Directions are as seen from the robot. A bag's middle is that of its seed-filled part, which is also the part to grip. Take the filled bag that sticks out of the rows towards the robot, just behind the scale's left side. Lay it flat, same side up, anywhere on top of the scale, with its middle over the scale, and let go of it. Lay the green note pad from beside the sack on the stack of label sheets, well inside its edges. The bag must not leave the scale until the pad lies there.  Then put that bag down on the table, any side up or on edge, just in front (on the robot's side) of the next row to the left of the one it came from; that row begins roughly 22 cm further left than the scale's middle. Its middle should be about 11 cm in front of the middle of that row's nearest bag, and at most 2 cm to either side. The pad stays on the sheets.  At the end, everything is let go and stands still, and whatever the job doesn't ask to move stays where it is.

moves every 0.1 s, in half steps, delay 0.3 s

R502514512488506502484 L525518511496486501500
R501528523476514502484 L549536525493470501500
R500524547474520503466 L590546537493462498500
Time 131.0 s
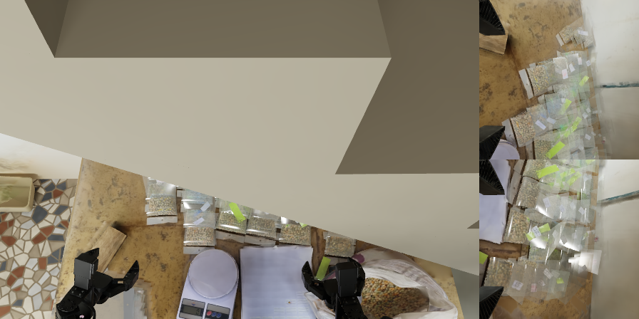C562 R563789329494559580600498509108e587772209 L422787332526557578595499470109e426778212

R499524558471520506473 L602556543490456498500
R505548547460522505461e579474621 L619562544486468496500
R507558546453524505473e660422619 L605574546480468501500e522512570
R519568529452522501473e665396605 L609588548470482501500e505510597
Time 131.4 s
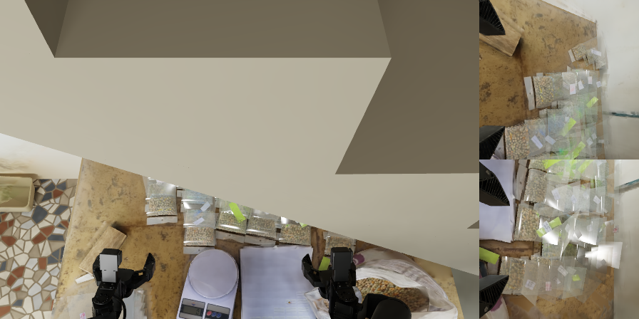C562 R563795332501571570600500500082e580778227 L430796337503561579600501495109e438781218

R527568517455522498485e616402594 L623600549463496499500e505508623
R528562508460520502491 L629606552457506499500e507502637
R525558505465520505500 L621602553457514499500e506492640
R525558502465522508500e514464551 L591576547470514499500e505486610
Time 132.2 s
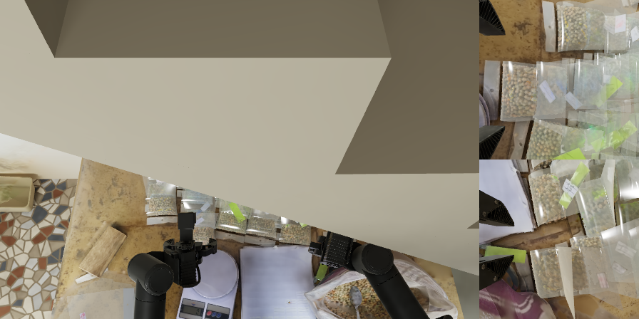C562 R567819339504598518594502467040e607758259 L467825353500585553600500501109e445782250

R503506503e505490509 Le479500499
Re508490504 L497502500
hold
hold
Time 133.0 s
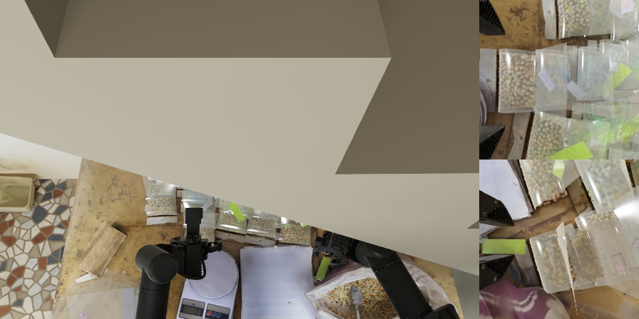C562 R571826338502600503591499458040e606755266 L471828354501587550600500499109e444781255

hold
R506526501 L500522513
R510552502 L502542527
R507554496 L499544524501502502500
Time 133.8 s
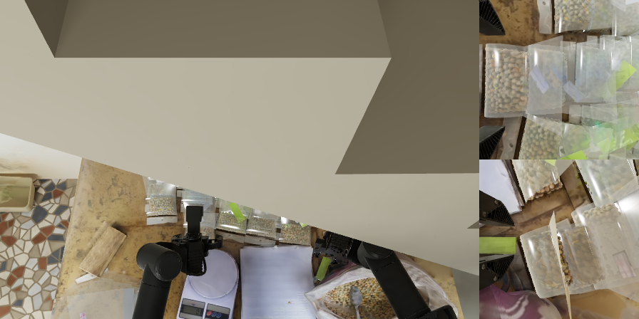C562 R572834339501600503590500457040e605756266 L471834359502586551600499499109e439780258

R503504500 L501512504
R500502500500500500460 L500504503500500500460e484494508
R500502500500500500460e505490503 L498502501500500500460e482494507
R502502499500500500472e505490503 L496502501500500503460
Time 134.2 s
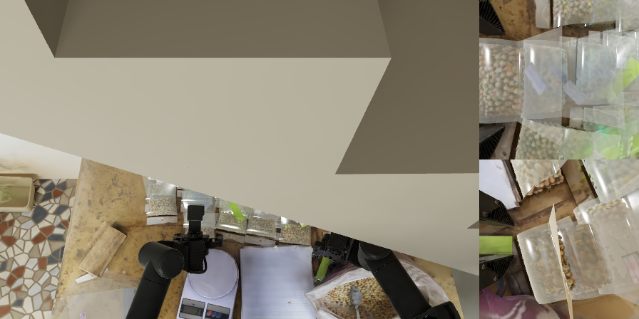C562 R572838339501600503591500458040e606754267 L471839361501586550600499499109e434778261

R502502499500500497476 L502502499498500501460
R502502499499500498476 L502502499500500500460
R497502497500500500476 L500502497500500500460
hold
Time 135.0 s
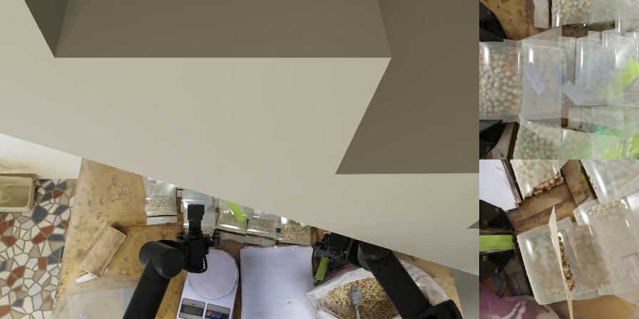C562 R572838339502600503590500457025e607753267 L471839362501586551600499499090e432778262

R488460502 L501440504
R470458504501494502490 L508416501503502497490
R460466502501490502490e506482513 L511410488e494496505
R449482495501486502490e503484516 L526448453503506497490e478504477
R450490492503482500490 L531486425502512499490
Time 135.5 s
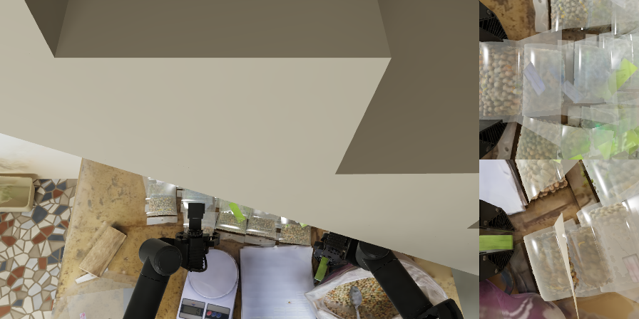C562 R571834338503600502591498458025e607753268 L471833360500587549600501498090e433778262

R446494490501482502490 L539506403499514498490
R444494492501482502490 L536504405502514499490
R444494492501484502490e489492522 L532504419502512499490e462502451
R446496490500484500490e492486525 L527504432500510500490e461496465
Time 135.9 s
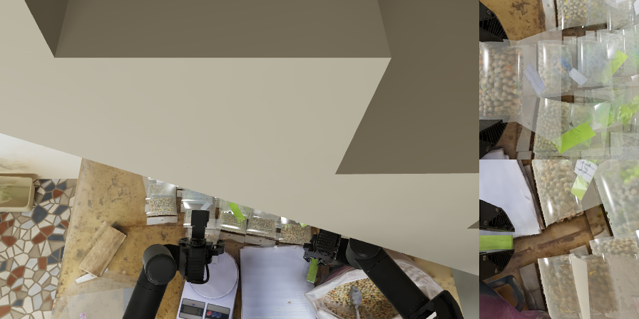C562 R562831336502600503594499467025e607751270 L476824349504587550600500492090e431779256

R448494491502482499490 L515516459500506500490
R444494492501482502490 L512526480
R443494490501482502490 L503522495
R444494492503482500490e483490527 L503516497
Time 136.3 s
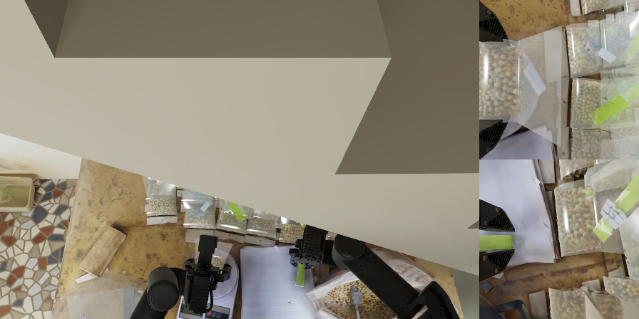C562 R551831333502600502598499478025e604751274 L481826333507586550599500485090e426780246

R444496492501482502490e483486530 L501508502500500500519
R450496492500482500490 L500502503500500500519
R462512495500488500490 L498488494500500500517
R476526499 L498472488502500499508
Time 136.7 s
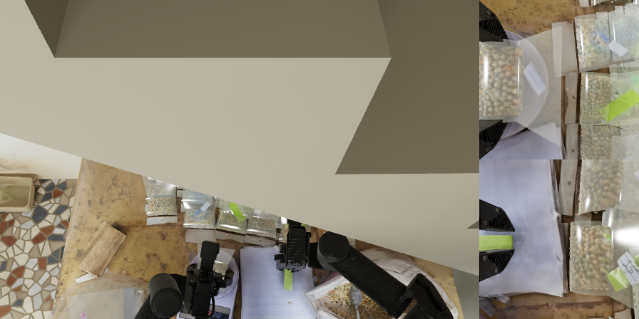C562 R541831331501600503600499491025e601751277 L482830332508586550599500484090e425780244

R490526500e495492512 L498464488
R493520498e502486512 L497464487e490498498
R501504504502498499536 L498476494e491498502
R503500503502500499536 L498490501
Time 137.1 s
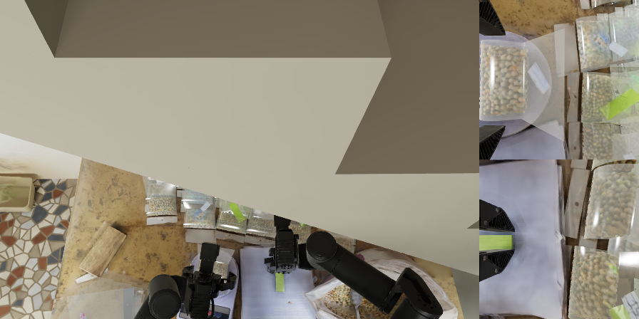C562 R534834329501600503600499497025e597751280 L482828329508587549599500484108e424780243

R503498503501500502531 L501496502
R500498503501500502513 L501496502
R500498503 L503496503
R497496503 L503496503
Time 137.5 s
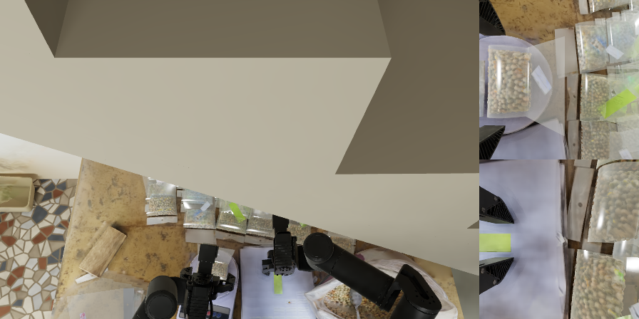C562 R534836329501600503600499498051e597750282 L481824328508586550599500484108e423780242

R497496503 L501498502
R496498501 L501498502
R496478495503500500500
R498458491506500501500
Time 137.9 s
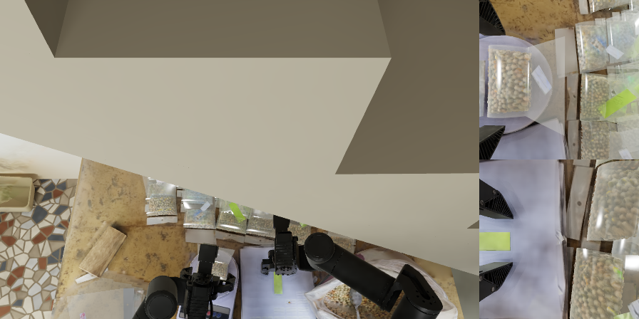C562 R534836329501600503600499498059e598749282 L482824328508586550599500484108e423780242

R500458487520496502500
R499466483531494500500
R497474474530492501500e543490464
R495476475527494501500e536488471
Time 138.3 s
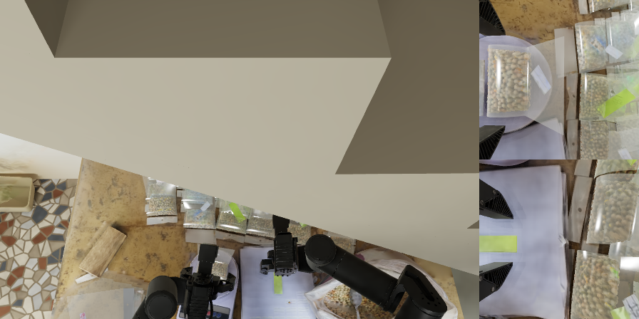C562 R533830329501600509600500499059e600749280 L482824328508586550599500484108e423780242

R503488485514496499500
R500500487
R503502497
R504502499
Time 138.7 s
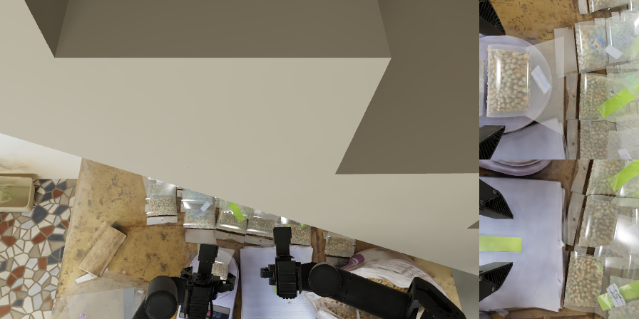C562 R533825326499596529600500503059e607747274 L482824328508586550599500484108e423780242

R504502499
R503502497
hold
hold
hold
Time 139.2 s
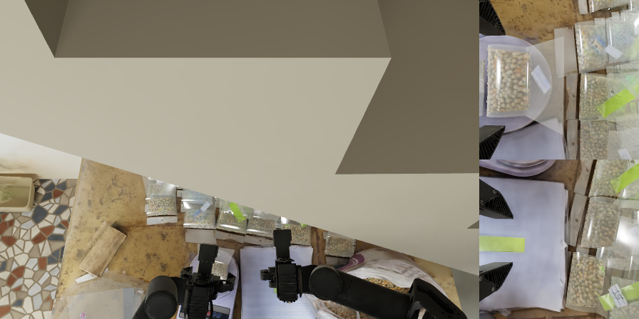C562 R533824326499596530600500503059e608747273 L482824328508586550599500484108e423780242

hold
L501514507
L501528514
L500532513
L500528510
L501520507
L498514504
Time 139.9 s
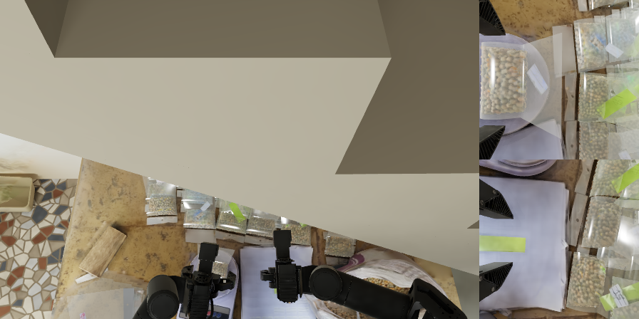C562 R533825325499596529600500503059e608747273 L482827330509586550599499484108e423780243

L498508501498500501460
L500506500498500501460
L502504499498500501460
L500504497498500501460
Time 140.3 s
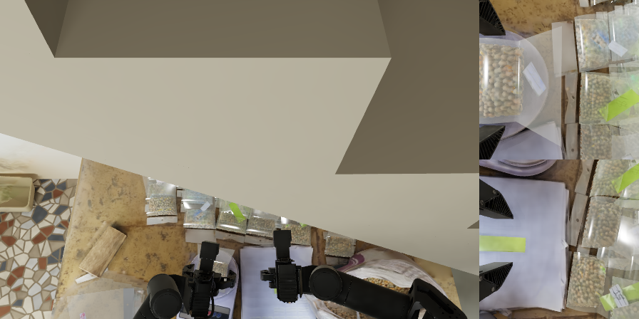C562 R533825325499596529600500503059e608747273 L482830332509586550599500484106e423780244

L500504497497500500460
L500504497497500500460
hold
hold
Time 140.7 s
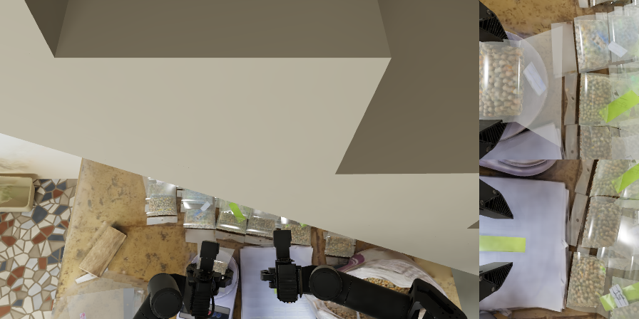C562 R533825325499596529600500503059e608747273 L482830332508586550599500484090e423780245

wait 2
L484480508
L467458517
L430464547503490500490
L406482565506482501490
L391496569504480502490
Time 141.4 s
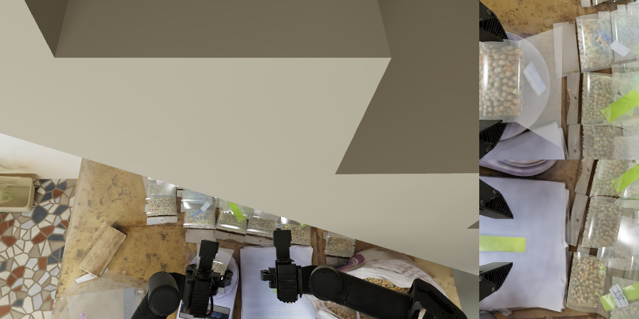C562 R533825325499596529600500503059e608747273 L481829331509588548599499483090e423780246

L389498570503482500490
L387498570503480500490
L387498570501480502490
L403502562501482502490
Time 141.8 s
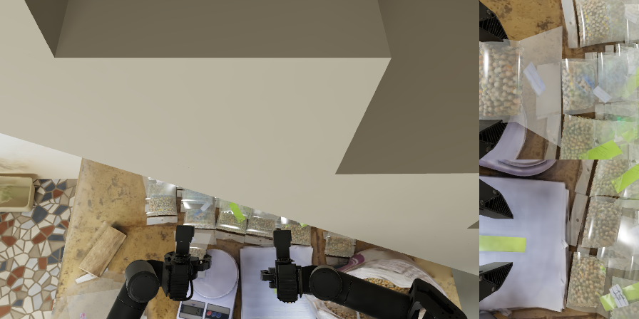C562 R533825325499596529600500503059e608747273 L463827343504587549600499493090e417777249

L414504556504482502490
L441518538503490500490
L460530527
L478538518e504500505
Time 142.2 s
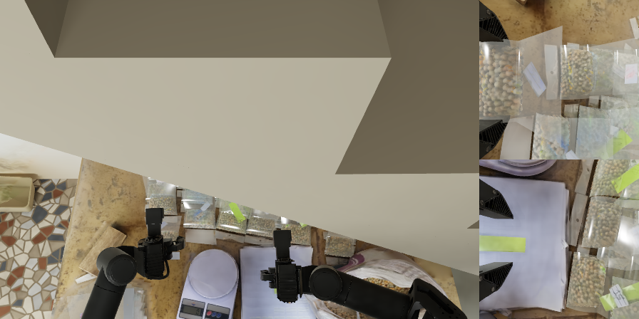C562 R533825325499596529600500503059e608747273 L442829355497587549600500507090e411773254

L488542510e508504501
L499528506
L500518503
L503504503502500499514
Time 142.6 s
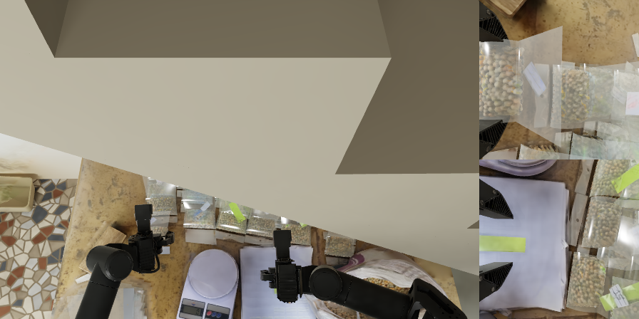C562 R533825325499596529600500503059e608747273 L434836360495587550600500509090e410771256

L501500502500500500513
L501500502500500500511
L503496503501500502505
L503494503
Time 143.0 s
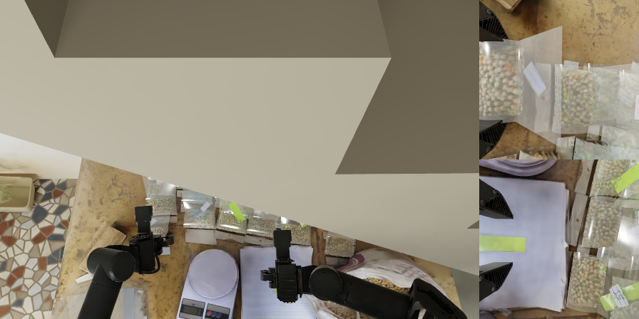C562 R533825325499596529600500503059e608747273 L434840360495587550600500510093e410772256

L504494505
L503496503
L503496503
L502478493
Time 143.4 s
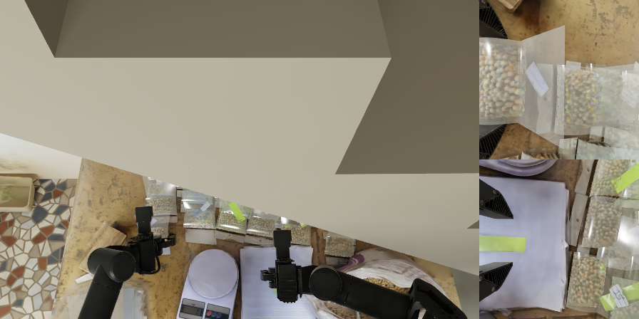C562 R533825325499596529600500503059e608747273 L434840360495587549600500510102e410772256

L503460485
L501444479
L498434476
L498440478
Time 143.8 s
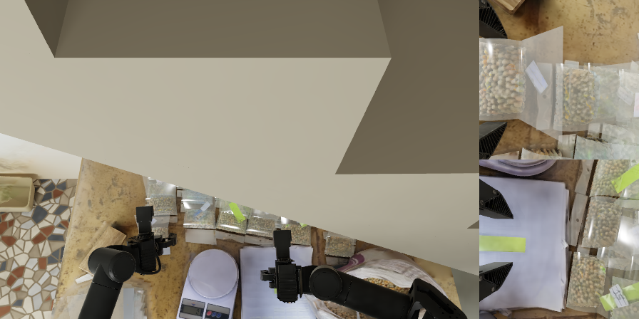C562 R533825325499596529600500503059e608747273 L435837359495587550600501510102e410772255

L500448482
L501472489
L499492498
hold
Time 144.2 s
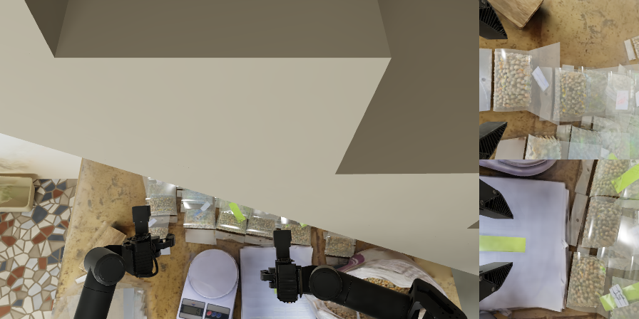C562 R533825325499596529600500503059e608747273 L435825354495587550600501510102e409772253

hold
hold
hold
hold
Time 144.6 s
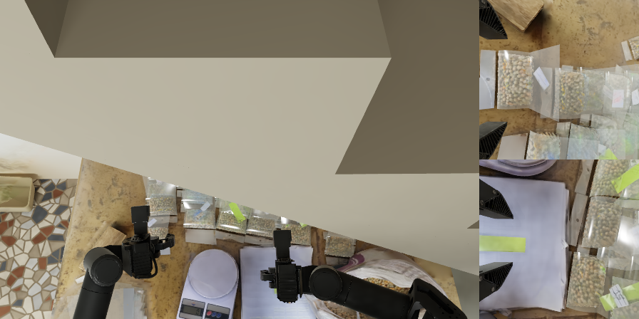C562 R533825325499596529600500503059e608747273 L435822353495586550600500510102e409773252

hold
hold
hold
hold
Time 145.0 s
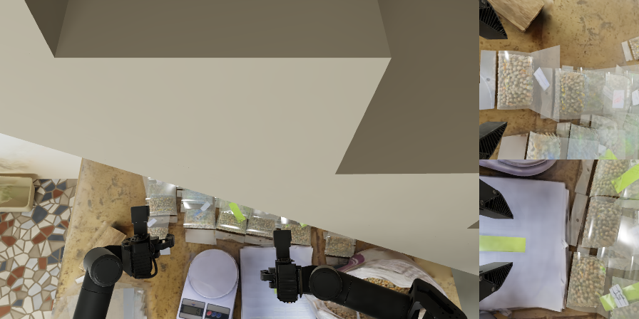C562 R533825325499596529600500503059e608747273 L435823353495586550600500510102e409773252

hold
hold
hold
hold
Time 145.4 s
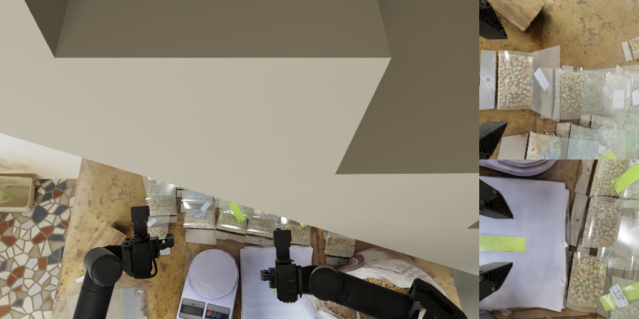C562 R533825325499596529600500503059e608747273 L435823353495586550600500510102e409773252

done
